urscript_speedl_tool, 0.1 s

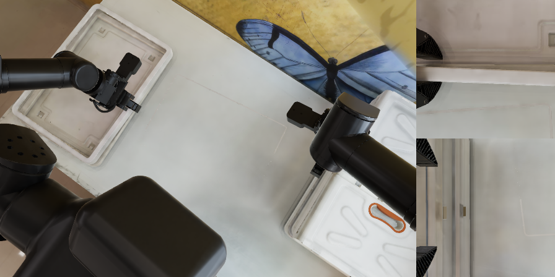R 333 932 129, 19 98 -12, 57 -1 82, 105. L -264 1122 333, 9 99 8, 86 -4 -52, 27. Camera 1157, 0 98 19, 100 0 0

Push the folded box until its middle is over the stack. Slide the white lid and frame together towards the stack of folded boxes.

speedl(in_tool([0.000, 0.000, 0.000, 0.00, 0.00, 0.00]), a=5) # right
rq_move(1) # right
speedl(in_tool([0.010, 0.167, 0.008, -0.01, -0.05, 0.20]), a=5) # left
rq_move(255) # left
